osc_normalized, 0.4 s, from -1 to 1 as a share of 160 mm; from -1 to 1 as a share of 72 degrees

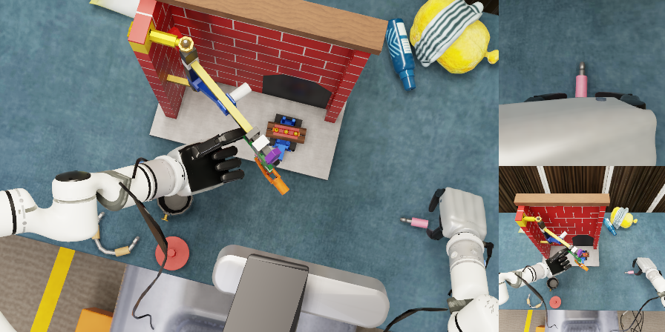R 397 -340 44, -18 35 -92, 98 -1 -19, 35, tips -13 72 129, -12 129 135, -17 90 80, -35 89 75, -54 94 72. L 432 39 312, 75 -58 31, 24 -19 -95, 17, tips 20 76 128, 23 117 134, 24 86 78, 40 87 71, 58 93 65. Camera 195 -17 1360, 17 4 -98, 21 -98 0

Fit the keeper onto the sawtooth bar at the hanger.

[-0.019, 0.040, -0.105, 0.000, 0.000, 0.000, 0.18, 0.000, 0.000, 0.000, 0.000, 0.000, 0.000, 0.000, 0.000, 0.000, 0.000, 0.000, 0.000, 0.000, 0.000, 0.000, 0.000, 0.000, 0.000, 0.000, 0.000, 0.000, 1.00, 0.000, 0.000, 0.000, 0.000, 0.000, 0.000, 0.000, 0.000, 0.000, 0.000, 0.000, 0.000, 0.000, 0.000, 0.000]
